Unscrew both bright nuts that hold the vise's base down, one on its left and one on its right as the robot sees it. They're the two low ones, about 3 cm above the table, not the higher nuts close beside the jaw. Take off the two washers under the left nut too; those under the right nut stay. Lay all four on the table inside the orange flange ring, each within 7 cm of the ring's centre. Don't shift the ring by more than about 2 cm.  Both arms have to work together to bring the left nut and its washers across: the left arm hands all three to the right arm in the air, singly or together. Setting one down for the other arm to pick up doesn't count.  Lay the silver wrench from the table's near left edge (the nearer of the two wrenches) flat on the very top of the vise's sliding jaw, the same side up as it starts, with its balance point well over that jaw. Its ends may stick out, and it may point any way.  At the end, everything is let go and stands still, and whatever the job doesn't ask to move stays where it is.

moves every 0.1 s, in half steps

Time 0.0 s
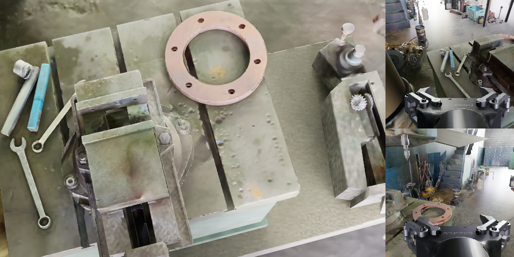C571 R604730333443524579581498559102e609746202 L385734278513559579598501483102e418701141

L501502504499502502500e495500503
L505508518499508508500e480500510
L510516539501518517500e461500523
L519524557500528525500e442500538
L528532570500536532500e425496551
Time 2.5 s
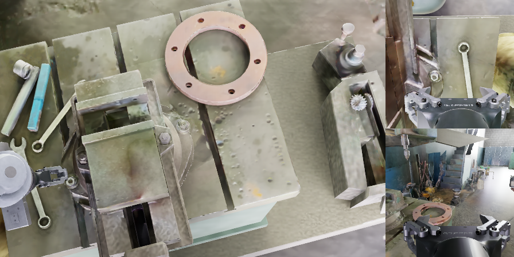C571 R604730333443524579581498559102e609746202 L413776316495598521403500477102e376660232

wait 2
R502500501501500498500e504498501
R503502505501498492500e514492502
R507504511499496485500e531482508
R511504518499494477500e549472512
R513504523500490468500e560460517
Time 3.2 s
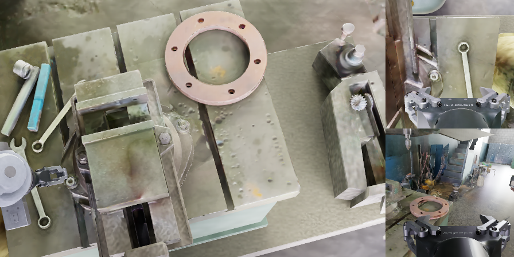C571 R606731336444532577578487562102e616742204 L413776316495598521403500477102e376660232

R512504527498486461500e570450523
R512504533500484456500e578440532
R510502539501480452500e580430539
R506502546502476448500e583420550
R500500552503472444500e583410563
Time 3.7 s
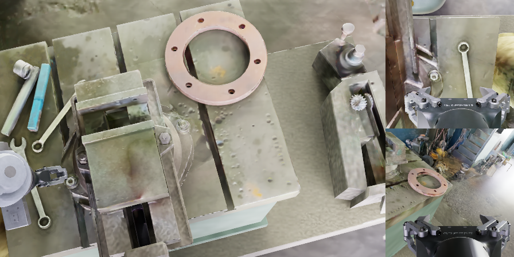C571 R609731346451554568553457573102e636725215 L413776316495598521403500477102e376660232

R490500556501468444500e577404573
R478500560502464442500e570398588
R466500567505460441500e558394599
R449504567505454441500e546392612
R434510567505448441500e531394624
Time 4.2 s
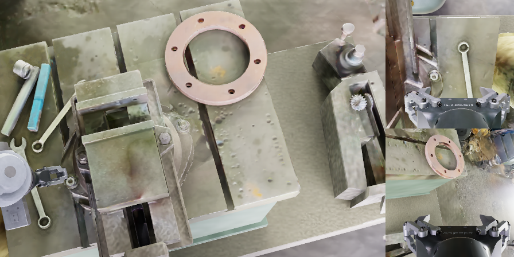C571 R601731363464575555495439579102e650699239 L413776316495598521403500477102e376660232

R418516564503444444500e514398633
R401524558503442446500e495406639
R389532552504440449500e477416642
R373542541503436453500e460428643
R366550530502436454500e444438642
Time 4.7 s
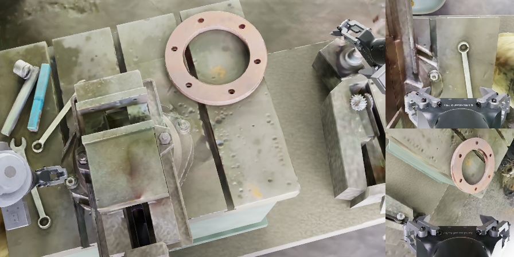C571 R574738377476587543430454555102e646677275 L413776316495598521403500477102e376660232

R358556515501436458500e430450637
R353564501500434462500e418462629
R354566491500436466500e409474620
R356570477499438470500e404486608
R362570464498440474500e402496596
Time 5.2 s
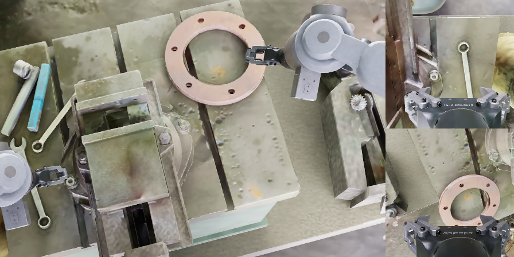C571 R537754376483593532402481503102e625669305 L413776316495598521403500477102e376660232

R372568454497444476500e401502584
R382564449499450479500e403508572
R393558447497454482500e409512559
R408550447498460487500e420514546
R422542454499466489500e432514535
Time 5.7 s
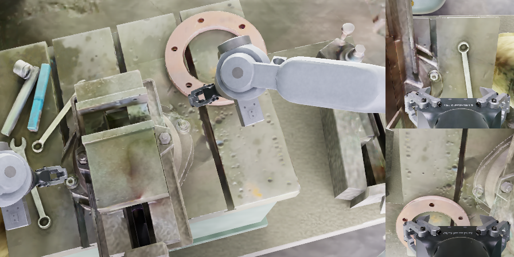C571 R509768363487596525407497462102e603671321 L413776316495598521403500477102e376660232

R440534459499472491500e443512526
R457526469497482495500e458510518
R476516484499490497500e476506509
R491506495e491504503
R500502500
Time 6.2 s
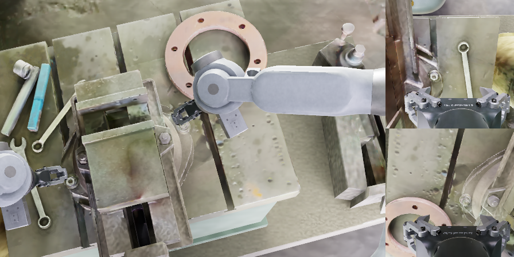C571 R502772358487597522413499451102e595673325 L413776316495598521403500477102e376660232

hold
hold
hold
R496508499500498500460 L506504502497514501460
R490514499500494500460 L513510504495528503460
R487520496500492500460 L516514503493534502460
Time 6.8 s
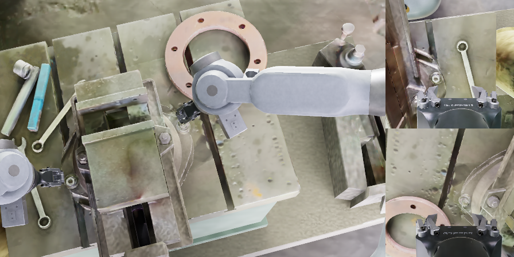C571 R500774358486597522414499449067e594674325 L415777317497598519400498491067e377659234

R487522496500492500460e479492506 L514514502493536502460
R487524494499492497470e477488505 L513514504493534502470e521466538
R490520499501492498483 L516514503493534502483e527456547
R488520498500490500495 L510510503492534504495
R489524494498492499500 L510512501492534504500
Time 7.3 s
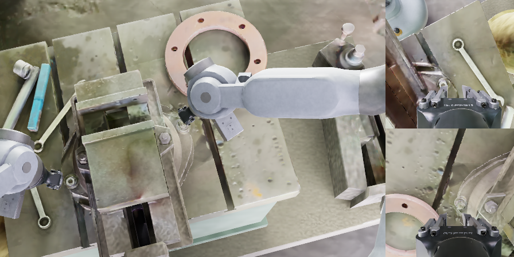C571 R497779357485597521418499443032e590674326 L419780318500599513403496525031e381653244

R487524496500492500500e475488507 L513514504493534502500
R487524496501492498500e473482506 L516514503491534501500e535464549
R492520499501492496500 L512514502493534502500e542460553
R488520498500492500500 L509512505495532503500
R494516498 L506508502495520503500
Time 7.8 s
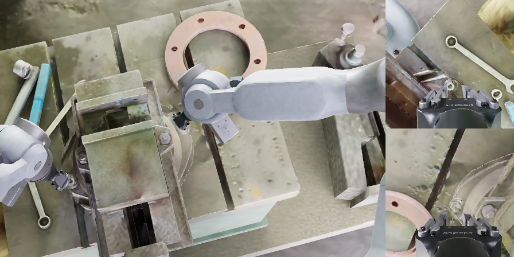C571 R494784356484597520422500437032e586673327 L423783319501600507415497553031e389646254

R497514497500496500500e480484502 L508508502496518501500e536470537
R494514498e476478503 L510510503496524501500e548462545
R497514501501496498500 L503508503497522503500
R497514501 L506508502495518503500
R498514499 L508510501496518501500e548476541
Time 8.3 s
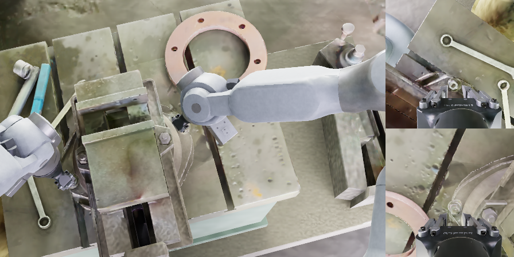C571 R493788356483597519424499435032e583671328 L426785319501600503427499568031e397641262

R499514497 L508512502497518501500e555470543
R498512499e483486501 L500508500497514503500
R498508499e481480500 L501506503497510501500
R501504503 L502508501e529490520
R502504501 L501512498e532488523
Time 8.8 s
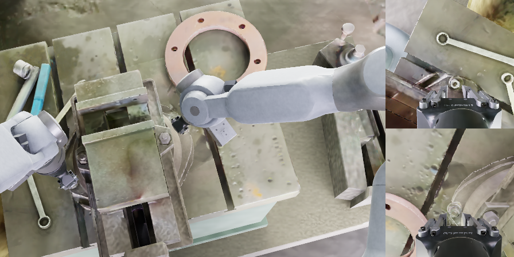C571 R492790356483597519424499435032e580670328 L427787320501600501434500575031e406637270

R500504500 L499510497
R498504499 L500510500
R498506499e487488500 L503512499500502500500
R501506498e485486499 L503512499e520498517
R502504501 L502512501e522498518
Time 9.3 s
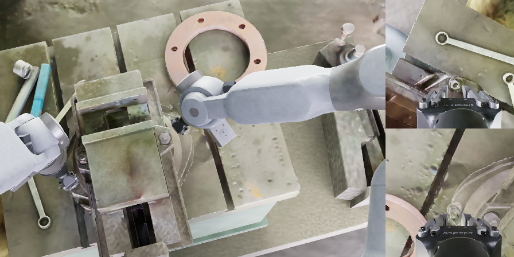C571 R492791356483597519424499435032e579669328 L427790320500600501435499576031e410636272

L499512497498502499500
R498504499 L501512498
R500504500 L501510498
R501504498 L503506499
hold
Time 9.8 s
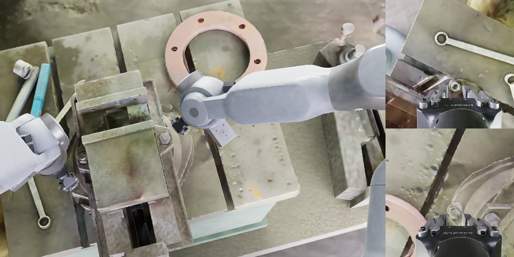C571 R492791356483597519424499435032e578669328 L426791320501600500435500576031e411637274

hold
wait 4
R498500499500498500468 L500500500500500500468
R498500499500498500468 L498500499500500500468
R500500500501500498480 L498500499500500500480
R502500501501500498482 L501500498500500500482
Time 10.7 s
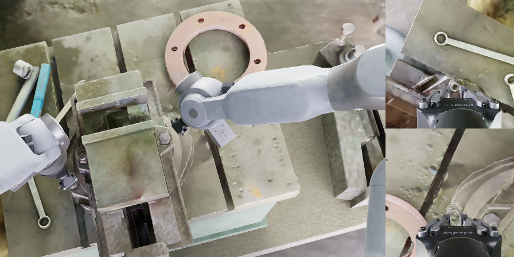C571 R492792356483597519424500435018e578668328 L426792320501600501435500576019e411637274

R502500501500500500482 L501500498500500500482
R502500501500500500482 L500500500500500500482
R502500501500484500490 L500500500500484500490
R500500500500468500490 L500500500500468500490
R500500500500464500490 L500500500500462500490
R500500500500464500490e491470495 L500500500500462500490e510494503
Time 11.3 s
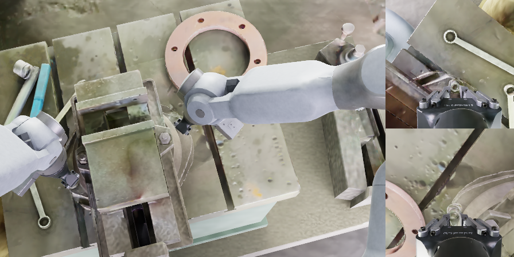C571 R492792356479597515441500419019e579667328 L426791320501600501420500559019e409638273

R500500500500464500490e483460494 L501500498500464500490e518490508
R502500501501462498490 L498500499500464500490
R500498500500462500490 L499500497500464500490
R500498500500464500490e477468495 L499500497499464502490
R500500500500464500490e468464494 L501500498499464502490e520492509
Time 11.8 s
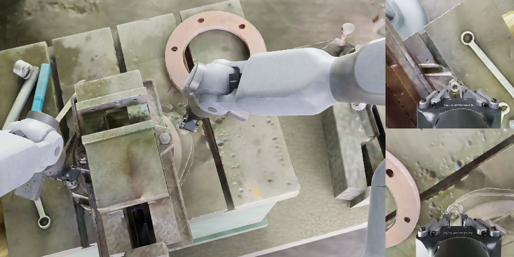C571 R492792356475597507472500404019e575660327 L426791320500600501404500528019e411637274

R500500500501462498490 L501500498500464500490e522490511
R500498500500462500490 L499500497500464500490
R498498499500462500490 L501500498500464500490
R498500499500464500490 L501500498500464500490
R498500499500464500490 L501500498500464500490
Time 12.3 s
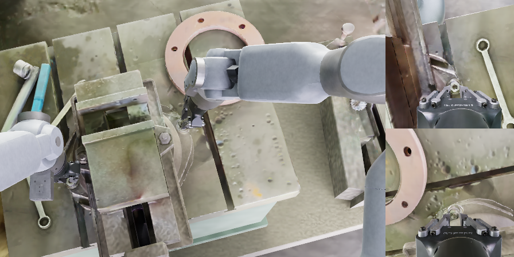C571 R492792356475597498508500400019e570657326 L426791320500600501400500493019e414636276

R498500499498464499490 L501500498497464501490
R499498497498462499490 L501500498497464501490
R498498499500462500490e499514504 L500500500500464500490
R499498497500462500490e503518505 L501498498500464500490
R497498497497464501490 L501498498500464500490
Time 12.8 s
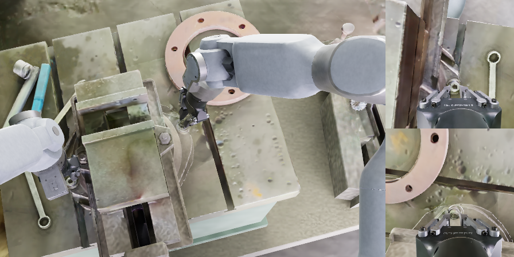C571 R492791356477597490542500409019e567658327 L426791320499600501409500459019e414636276

R499498497497464501490 L501498498500464500490
R499498497500464500490 L501498498500464500490
R499498496500462500490 L501498498500464500490
R499498496498462499490e498524506 L501498498500464500490
R499498496498462499490e502528507 L501498498498464499490
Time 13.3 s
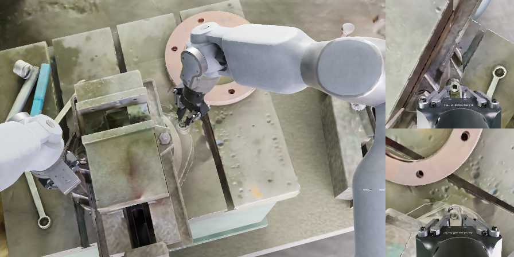C571 R492791356482597483571500430019e563661327 L426791320499600501429500430019e413636275

R497498495497464501490 L501498498498462499490
R497498495498464499490 L500498500500462500490
R499498496498462499490 L500500500500464500490e480510491
R499500496498462499490e494526504 L501500498500464500490e478510491
R500504494500462500490e500532506 L503500499501464498490
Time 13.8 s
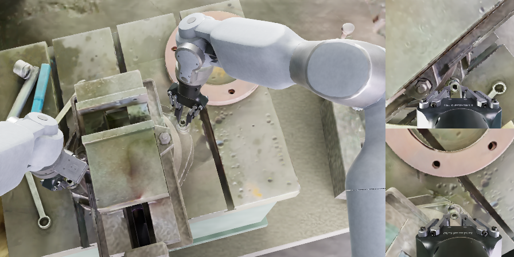C571 R492790356490597478591500458019e561665328 L426790320499600501458500409019e410638274

R500504494497462501490 L503500499500464500490
R500498494498478499490 L501498498498480499490
R500496494499494497490 L501494498
R500484494e524512504 L500482500
R500474494e530510504 L500472500
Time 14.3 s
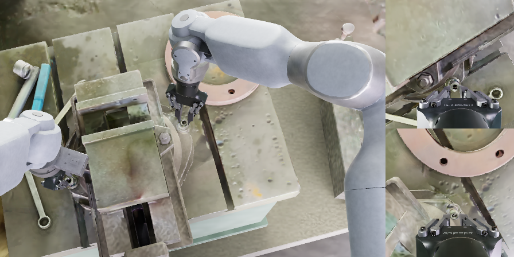C571 R493788355494597476596499471019e561668329 L426788320499600500469500405019e409638273

R493484496 L502482501
R495494496 L503494497
L504500495
hold
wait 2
R508480509499504502490
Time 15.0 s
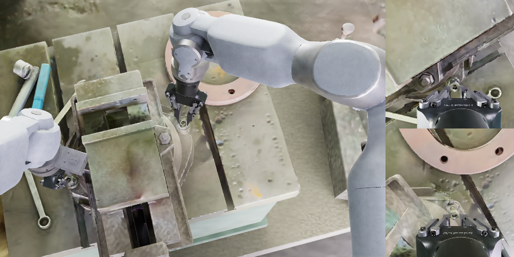C571 R492787355493597475595499470019e564668329 L426787320499600500469500405019e409636272

R516462516499508502490
R522468535499520502490
R522484543499528502490
R526498550499532502490
R526502550499532504490e531524502
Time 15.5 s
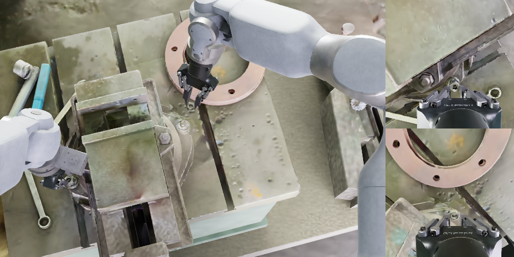C571 R498781364486596477587501451019e570667329 L426787320499600500469500405019e409636272

R526506550497532503490e528526503
R521504551497534503490
R519502552499534504490
R523502554499532504490
R523504552497532503490
